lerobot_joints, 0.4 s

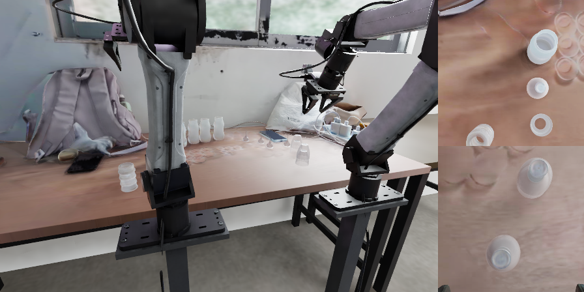R joints -5 59 58 -63 -4 -6, 238 -240 195, 45 3 -89, 4 -100 -1, 63. L joints 14 76 99 -83 6 11, 274 281 328, 52 3 -86, 2 -100 -2, 98. Camera -369 230 324, 91 -23 -34, -24 -97 0
{"right_j1.pos": -5.2, "right_j2.pos": 59.0, "right_j3.pos": 58.4, "right_j4.pos": -62.8, "right_j5.pos": -4.0, "right_j6.pos": -6.4, "right_grip.pos": 64, "left_j1.pos": 13.6, "left_j2.pos": 75.7, "left_j3.pos": 99.4, "left_j4.pos": -83.1, "left_j5.pos": 5.6, "left_j6.pos": 11.3, "left_grip.pos": 100}

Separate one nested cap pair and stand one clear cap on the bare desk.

{"right_j1.pos": 0.4, "right_j2.pos": 52.4, "right_j3.pos": 40.9, "right_j4.pos": -53.2, "right_j5.pos": -0.7, "right_j6.pos": -0.1, "right_grip.pos": 63, "left_j1.pos": 13.6, "left_j2.pos": 75.7, "left_j3.pos": 99.4, "left_j4.pos": -83.1, "left_j5.pos": 5.6, "left_j6.pos": 11.3, "left_grip.pos": 100}
